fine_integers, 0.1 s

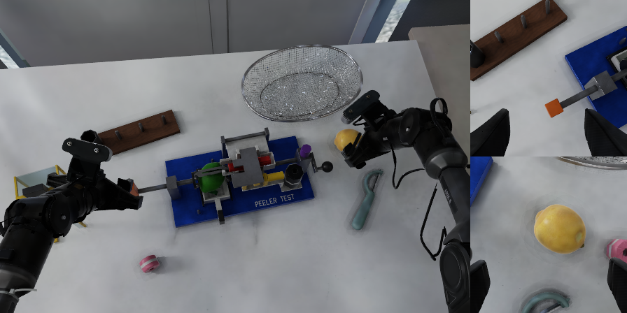R 446 -296 117, 36 11 -93, 57 -82 12, 92. L 362 221 192, 54 -16 -83, -33 -94 -3, 60. Camera 84 9 893, 41 -3 -91, -7 -100 0
44637,-29607,11681,29283,9544,6041,9172,36219,22053,19173,28906,-5095,9017,5963

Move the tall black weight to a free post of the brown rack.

42621,-29297,14242,27773,14025,5725,9174,36514,13707,18797,27356,-9047,7761,5974
